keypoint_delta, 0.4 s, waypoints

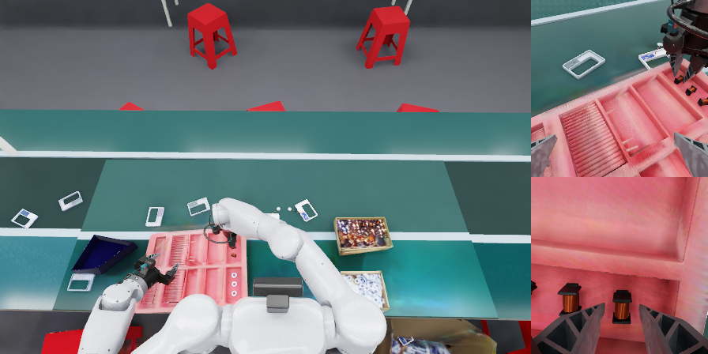R -154 1289 495, 0 100 0, -15 0 99, 24. L -374 1142 352, 32 60 73, 91 1 -41, 83. Camera 1319, -1 85 53, 100 1 0

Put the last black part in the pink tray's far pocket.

R505438492499500487502501510
